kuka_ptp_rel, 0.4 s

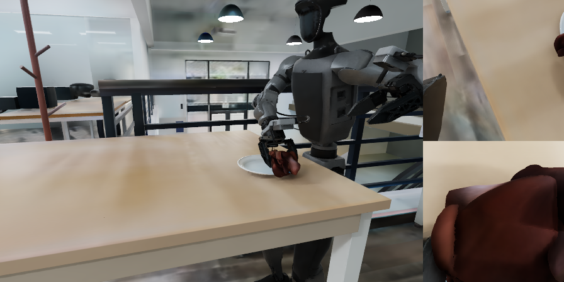R joints -59 0 56 6 22 57 26, 208 163 37, -1 68 -73, 100 1 0, 71. L joints 41 52 78 -19 -38 44 -71, 157 344 189, 77 -32 -56, -38 -93 1, 80. Camera 537 703 252, -22 -94 -25, -97 23 0

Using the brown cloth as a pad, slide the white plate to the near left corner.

R: PTP_REL {A1 -0.41, A2 -4.25, A3 -2.87, A4 -8.12, A5 1.45, A6 6.03, A7 0.87}
R: GRIP(65.7)
